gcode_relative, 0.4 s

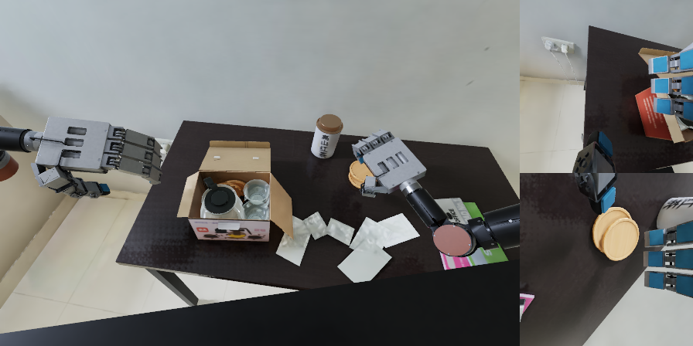R 550 -405 70, 23 -36 -90, -89 30 -34, 65, tips -100 -55 142, -116 -135 144, -87 -150 140, -62 -169 138. L 529 283 193, 36 3 -93, 35 -93 11, 83, tips -101 53 142, -125 156 144, -94 167 143, -62 176 139. Base. Head -8 52. Camera 129 -9 682, 61 -8 -79, -13 -99 0

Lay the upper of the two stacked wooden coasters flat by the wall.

T1 G91 G1 X11.1 Y-31.6 Z20.4 A-16.4 B-0.4 C31.4 S101.8
T1 M100 (thumb) -0.2 7.4 3.2
T1 M100 (index) -16.8 -23.5 0.6
T1 M100 (middle) -15.9 -24.1 1.5
T1 M100 (ring) -15.2 -24.9 1.1
T2 G91 G1 X0.0 Y0.0 Z0.0 A0.0 B0.0 C0.0 S83.7
M100 (base) 0.0 0.0 -0.3
